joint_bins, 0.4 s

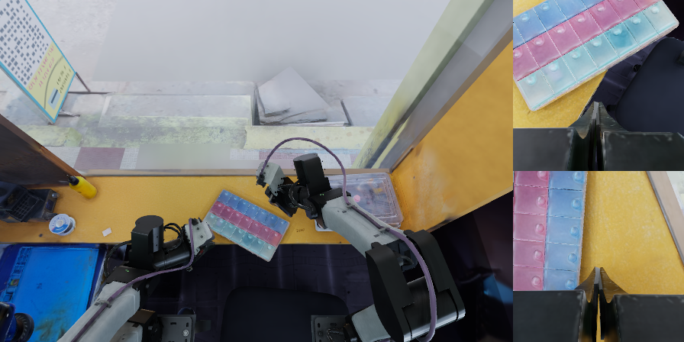R joints 20 97 49 -6 -32 -35, 327 -54 55, 30 67 -68, 91 -41 -1, 0. L joints -10 59 12 4 43 32, 208 112 53, 41 -76 -51, -88 -48 1, 0. Camera 33 -19 844, 44 1 -90, 0 -100 -1

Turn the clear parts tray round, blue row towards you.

128 134 125 138 128 128 0 129 161 134 144 136 142 0
